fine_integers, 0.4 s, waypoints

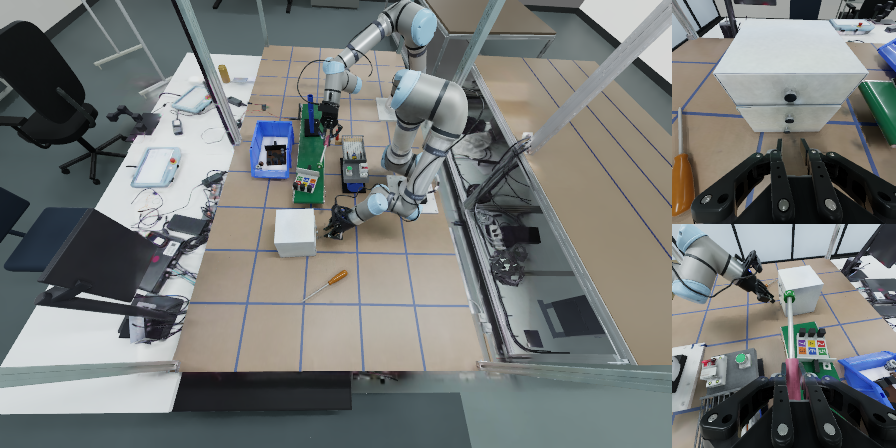R 472 265 251, 10 60 -79, 98 -18 -1, 20. L 462 654 75, 65 4 -76, 6 -100 0, 31. Camera 461 1142 1032, -4 -49 -87, -100 0 5
47210,26511,25097,-20184,-16855,-6823,2040,46224,65415,7515,-29294,-968,-10768,3139

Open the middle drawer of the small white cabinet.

39618,28384,26530,-19715,-17168,-6934,25,46234,65409,7538,-29291,-958,-10770,3161
